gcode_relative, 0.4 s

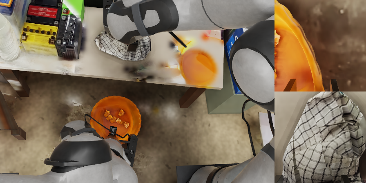R 490 -114 404, 0 0 -100, 100 -2 0, 71. L 218 -63 50, 34 -7 -94, -92 19 -34, 45. Camera -3 1 1234, 34 -15 -93, -5 -99 14

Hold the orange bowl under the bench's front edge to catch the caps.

T1 G91 G1 X0.7 Y0.1 Z49.9 A0.0 B0.0 C0.0 S70.2
T2 G91 G1 X-14.4 Y2.9 Z56.3 A0.2 B0.6 C0.1 S44.7
